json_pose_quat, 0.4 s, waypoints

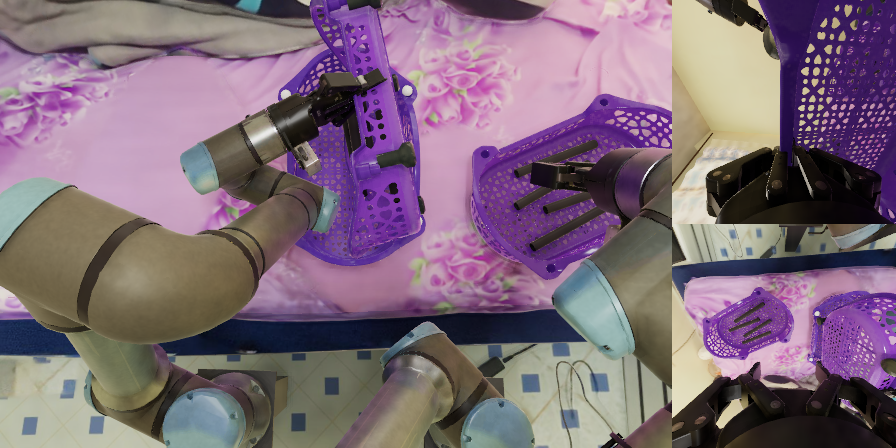R 369 -294 430, 45 1 -89, 1 100 2, 88. L 534 -25 382, 48 -87 9, 2 -9 -100, 5. Camera 121 13 1039, 26 2 -96, 3 -100 -2
{"right": {"position": [0.369, -0.294, 0.430], "rotation": [0.233, 0.005, 0.973, 0.007], "gripper": 0.088}, "left": {"position": [0.534, -0.025, 0.382], "rotation": [0.172, -0.177, 0.652, -0.717], "gripper": 0.005}}

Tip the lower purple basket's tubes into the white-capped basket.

{"left": {"position": [0.530, 0.000, 0.379], "rotation": [0.169, -0.179, 0.611, -0.752], "gripper": 0.001}}
